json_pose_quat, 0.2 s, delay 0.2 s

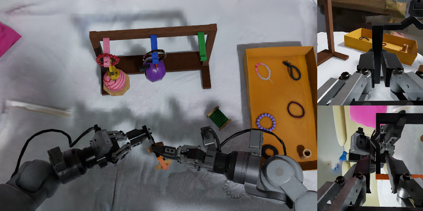R 372 59 210, 17 97 -18, -4 -17 -98, 22. L 425 88 168, 47 -88 -4, -87 -47 11, 12. Camera 146 40 1229, 32 2 -95, 7 -100 0
{"right": {"position": [0.372, 0.059, 0.210], "rotation": [0.639, -0.764, 0.069, -0.054], "gripper": 0.022}, "left": {"position": [0.425, 0.088, 0.168], "rotation": [0.391, 0.637, -0.335, 0.574], "gripper": 0.012}}

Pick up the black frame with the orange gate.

{"right": {"position": [0.365, 0.010, 0.218], "rotation": [0.641, -0.763, 0.060, -0.063], "gripper": 0.023}, "left": {"rotation": [0.391, 0.637, -0.334, 0.574], "gripper": 0.000}}
